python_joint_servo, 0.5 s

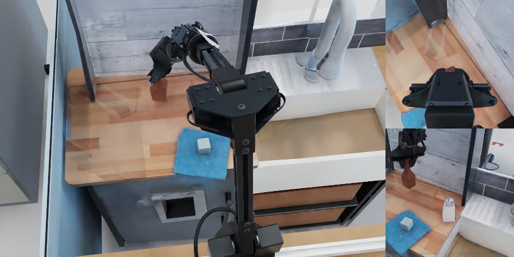R joints 10 18 16 37 46 -73, 365 126 116, 23 42 -88, 86 -52 -2, 16. Camera -190 93 849, 50 -3 -87, -6 -100 0
arm.servo_j([0.169, 0.307, 0.285, 0.652, 0.811, -1.282])
arm.gripper.move(0.016)

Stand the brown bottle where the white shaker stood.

arm.servo_j([0.463, 0.467, 0.116, 0.590, 0.676, -1.014])
arm.gripper.move(0.001)
